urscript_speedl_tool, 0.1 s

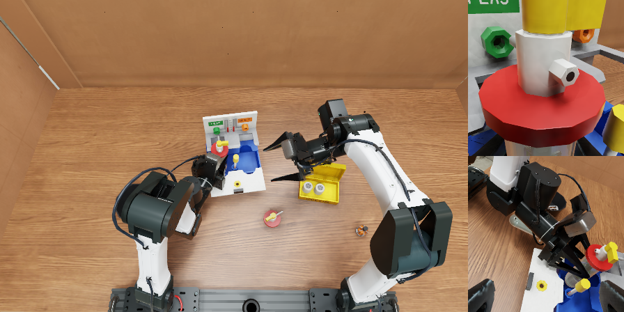R 92 672 326, -90 42 -10, -23 -27 93, 76. L -50 818 422, 42 10 90, 91 0 -42, 39. Camera 923, -1 89 46, 100 1 0

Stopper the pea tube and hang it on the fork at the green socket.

speedl(in_tool([0.000, 0.000, 0.000, 0.00, 0.00, 0.00]), a=5) # right
rq_move(51) # right
speedl(in_tool([0.000, 0.000, 0.000, 0.00, 0.00, 0.00]), a=5) # left
rq_move(178) # left
